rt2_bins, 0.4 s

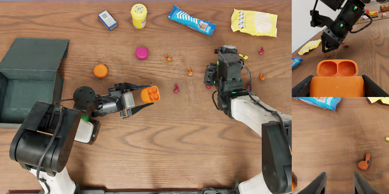R 428 -219 75, 75 -9 -66, -10 -100 2, 29. L 299 20 146, 23 -97 -1, -94 -22 -25, 49. Camera 31 31 906, 33 -1 -94, -1 -100 1

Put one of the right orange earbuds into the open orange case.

0 135 119 95 126 133 111 171 128 128 128 128 128 128 149
